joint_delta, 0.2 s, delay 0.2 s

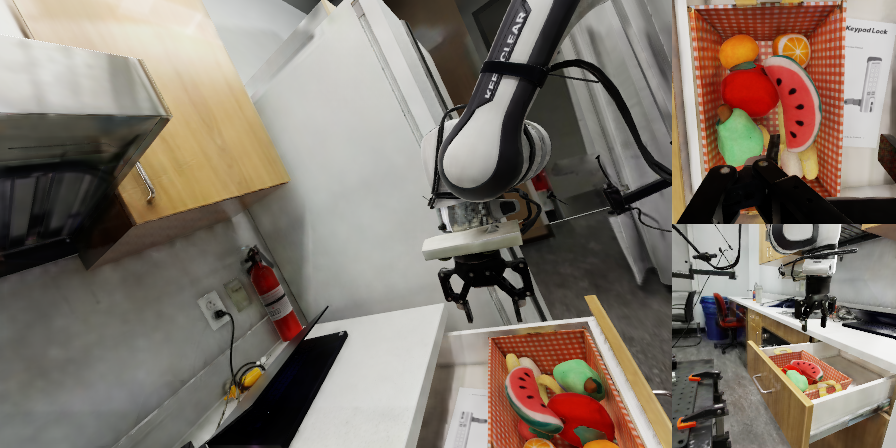R joints 2 1 -6 -138 14 144 70, 514 -16 69, 10 13 -99, 99 8 11, 70. Camera 361 455 378, 63 -77 -8, -72 -54 -44

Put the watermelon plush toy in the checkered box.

R501513501493496519497491
